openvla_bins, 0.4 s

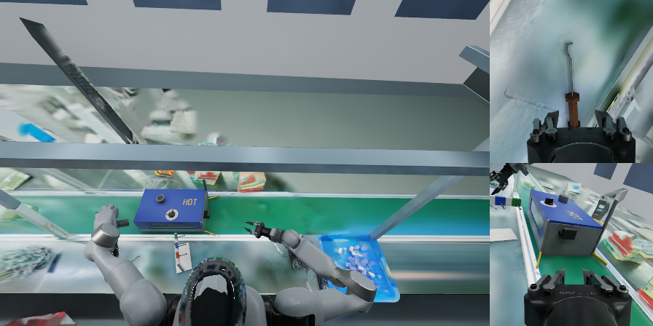R 2 377 1234, -82 -10 57, 37 -84 39, 29. L -734 568 1168, 2 97 22, 57 18 -80, 61. Camera 1348, 3 -66 -75

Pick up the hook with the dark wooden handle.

128 128 128 128 128 128 75 126 131 128 126 127 127 154
